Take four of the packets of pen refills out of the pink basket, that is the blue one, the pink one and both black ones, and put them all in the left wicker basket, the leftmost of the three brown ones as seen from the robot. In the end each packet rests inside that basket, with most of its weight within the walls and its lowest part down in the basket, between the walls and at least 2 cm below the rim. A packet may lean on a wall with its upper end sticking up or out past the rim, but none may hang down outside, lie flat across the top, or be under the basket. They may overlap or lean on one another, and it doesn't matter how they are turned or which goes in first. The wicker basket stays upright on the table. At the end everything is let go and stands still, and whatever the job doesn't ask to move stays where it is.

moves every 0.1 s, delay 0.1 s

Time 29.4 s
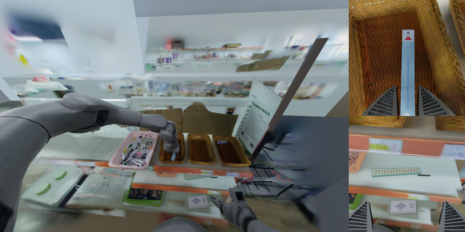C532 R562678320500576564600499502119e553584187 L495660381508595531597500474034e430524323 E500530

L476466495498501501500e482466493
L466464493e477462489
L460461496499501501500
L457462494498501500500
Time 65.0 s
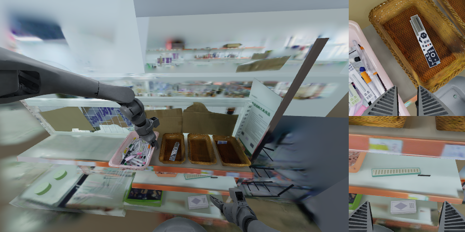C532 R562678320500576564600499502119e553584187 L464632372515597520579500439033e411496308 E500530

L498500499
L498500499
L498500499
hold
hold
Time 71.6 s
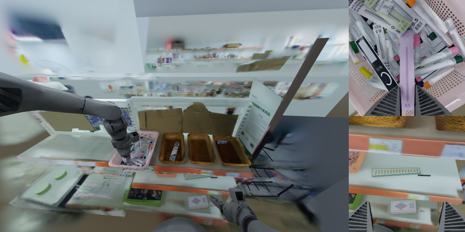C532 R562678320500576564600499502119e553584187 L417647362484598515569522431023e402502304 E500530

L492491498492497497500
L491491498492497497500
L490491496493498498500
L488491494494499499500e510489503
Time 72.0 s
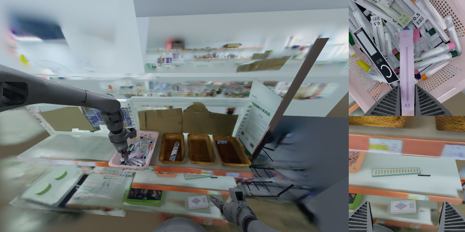C532 R562678320500576564600499502119e553584187 L414643360490599501573508432023e405500306 E500530

L487491493495499500500e510488502
L490487500496500499500
L490489498
L490490496499500502500
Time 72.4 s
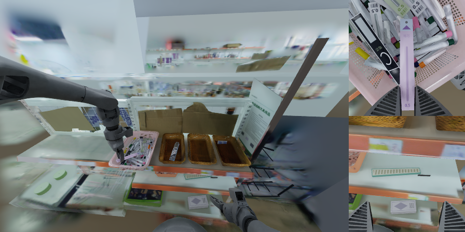C532 R562678320500576564600499502119e553584187 L410640356491599494574502433023e407496306 E500530

L490491494499501502500e505490498
L490491492498501502500e507489499
L502483500
L509478503
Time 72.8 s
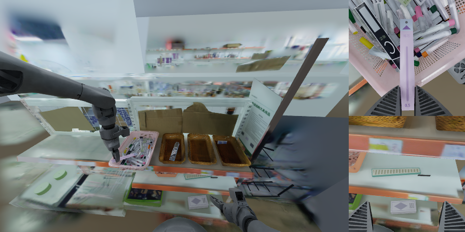C532 R562678320500576564600499502119e553584187 L407637354489599492573503432023e408493305 E500530

L519474505501498499500
L529472507503496498500
L536469510505493497500e511478492
L541468511507491495500e512475490
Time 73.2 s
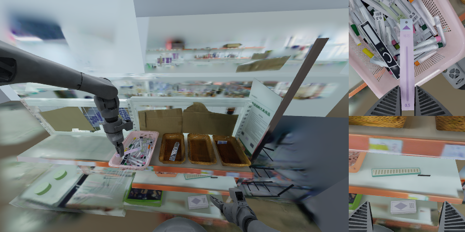C532 R562678320500576564600499502119e553584187 L416627356492599494576503435023e410488303 E500530

L543465517509491495500
L545465518509491495500
L545466517509491494500
L546467517509491494500
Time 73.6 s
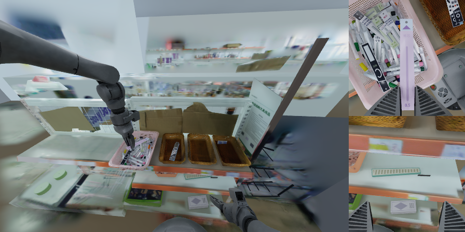C532 R562678320500576564600499502119e553584187 L436613361500600506586503448023e415478299 E500530

L546466517509491494500e515477487
L545466517509491495500
L545466517509491495500
L545467516509491495500
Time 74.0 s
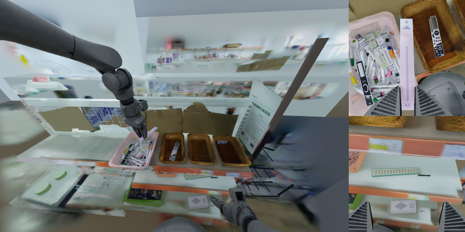C532 R562678320500576564600499502119e553584187 L453602366507599516591500459023e419471295 E500530

L527479511506495497500
L508491505
L500499501
hold
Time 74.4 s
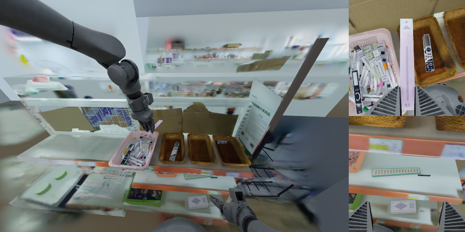C532 R562678320500576564600499502119e553584187 L462595370509597523594500465023e423467292 E500530

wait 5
L501504503e502502504
L506518511501499501500e506509514
L512537519502499501500e512519527
L518557523502498501500e517530537
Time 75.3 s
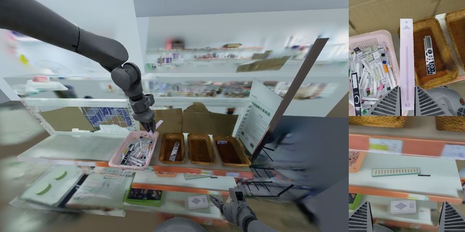C532 R562678320500576564600499502119e553584187 L463599373508597524594501466023e424470295 E500530

L524571523503498502500e521541544
L530582517503498501500e523550546
L536589507502498500500e524558543
L539588498501498499500e524562538
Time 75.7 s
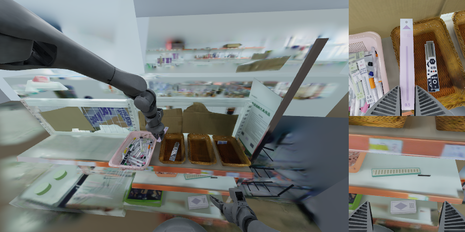C532 R562678320500576565600499502119e553584187 L476630383506595530595503470023e433488312 E500530

L539582488500498498500e523561530
L536571483500498498500e520555522
L529555483500498498500e516544514
L519535487e510528508
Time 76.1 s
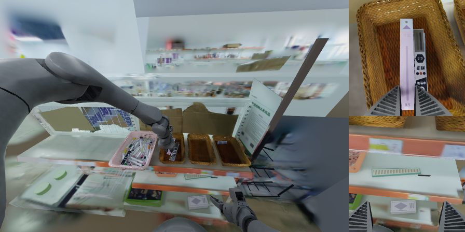C532 R562678320500576565600499502119e553584187 L488655379508595531596501474023e439505322 E500530

L509515494e504512503
L503503500
L501500502
L501499502
